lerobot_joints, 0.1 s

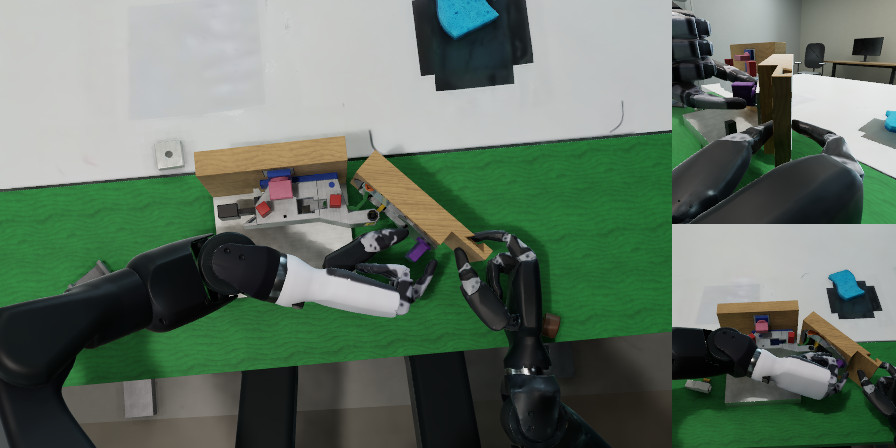R joints -6 -27 37 -18 27 4 -47, 420 -139 93, 65 76 4, 76 -65 1, 14, tips 6 100 171, 8 134 185, -6 94 121, -25 98 124, -43 98 120. L joints -78 32 -103 8 106 22 38, 416 -76 114, 67 -67 -31, -73 -66 -18, 40, tips 5 112 164, 5 175 168, 14 113 108, 34 116 106, 51 119 104. Camera 306 23 1218, 13 -1 -99, -5 -100 0
{"right_j1.pos": -6.4, "right_j2.pos": -26.6, "right_j3.pos": 36.8, "right_j4.pos": -18.1, "right_j5.pos": 26.5, "right_j6.pos": 4.1, "right_j7.pos": -47.2, "right_grip.pos": 15, "right_thumb_x.pos": 6.4, "right_thumb_y.pos": 99.8, "right_thumb_z.pos": 170.5, "right_index_x.pos": 8.4, "right_index_y.pos": 133.6, "right_index_z.pos": 184.6, "right_middle_x.pos": -6.4, "right_middle_y.pos": 94.3, "right_middle_z.pos": 120.6, "right_ring_x.pos": -24.6, "right_ring_y.pos": 97.7, "right_ring_z.pos": 123.8, "right_little_x.pos": -42.9, "right_little_y.pos": 98.4, "right_little_z.pos": 120.0, "left_j1.pos": -78.1, "left_j2.pos": 31.6, "left_j3.pos": -102.5, "left_j4.pos": 7.5, "left_j5.pos": 106.0, "left_j6.pos": 21.8, "left_j7.pos": 37.7, "left_grip.pos": 43, "left_thumb_x.pos": 4.6, "left_thumb_y.pos": 112.0, "left_thumb_z.pos": 164.0, "left_index_x.pos": 5.0, "left_index_y.pos": 174.7, "left_index_z.pos": 167.9, "left_middle_x.pos": 13.9, "left_middle_y.pos": 112.7, "left_middle_z.pos": 108.3, "left_ring_x.pos": 34.5, "left_ring_y.pos": 115.7, "left_ring_z.pos": 106.2, "left_little_x.pos": 51.2, "left_little_y.pos": 119.4, "left_little_z.pos": 104.3}

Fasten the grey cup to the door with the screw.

{"right_j1.pos": -6.4, "right_j2.pos": -26.6, "right_j3.pos": 36.8, "right_j4.pos": -18.1, "right_j5.pos": 26.5, "right_j6.pos": 4.1, "right_j7.pos": -47.2, "right_grip.pos": 0, "right_thumb_x.pos": 6.4, "right_thumb_y.pos": 99.6, "right_thumb_z.pos": 170.6, "right_index_x.pos": 8.4, "right_index_y.pos": 133.5, "right_index_z.pos": 184.5, "right_middle_x.pos": -6.4, "right_middle_y.pos": 94.3, "right_middle_z.pos": 120.6, "right_ring_x.pos": -24.6, "right_ring_y.pos": 97.7, "right_ring_z.pos": 123.7, "right_little_x.pos": -42.9, "right_little_y.pos": 98.4, "right_little_z.pos": 119.9, "left_j1.pos": -78.0, "left_j2.pos": 31.6, "left_j3.pos": -102.4, "left_j4.pos": 7.5, "left_j5.pos": 106.0, "left_j6.pos": 21.7, "left_j7.pos": 37.7, "left_grip.pos": 49, "left_thumb_x.pos": 4.6, "left_thumb_y.pos": 112.8, "left_thumb_z.pos": 163.8, "left_index_x.pos": 5.0, "left_index_y.pos": 174.2, "left_index_z.pos": 167.9, "left_middle_x.pos": 13.9, "left_middle_y.pos": 112.7, "left_middle_z.pos": 108.3, "left_ring_x.pos": 34.5, "left_ring_y.pos": 115.7, "left_ring_z.pos": 106.2, "left_little_x.pos": 51.2, "left_little_y.pos": 119.4, "left_little_z.pos": 104.3}
